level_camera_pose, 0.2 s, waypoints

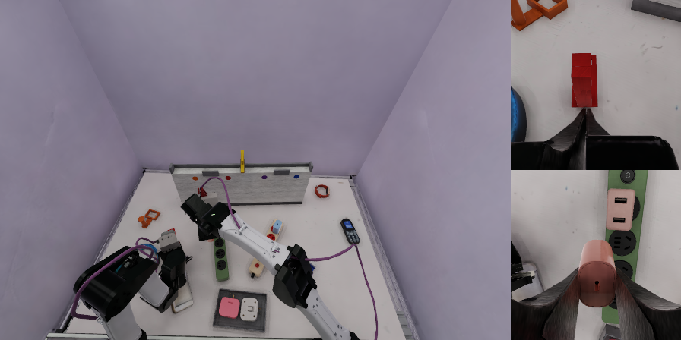R -147 753 388, -20 86 48, 97 9 24, 29. L -301 840 383, -39 24 89, 91 -1 41, 0. Camera 880, 2 72 69, 100 -3 0
R463688347480586548597509524029 L425710346461524589591499541000

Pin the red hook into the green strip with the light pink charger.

R463688347480586548597509524000 L424710346460524588591499541000
